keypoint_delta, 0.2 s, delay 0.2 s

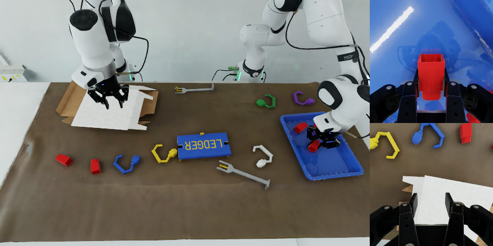R -253 643 534, -1 100 -1, -99 -1 -11, 49. L 609 856 493, -1 100 0, -79 0 61, 31. Camera 876, 2 82 58, 100 -2 0

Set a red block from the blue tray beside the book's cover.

R500500500495500499504500500 L498471500525500481476499520
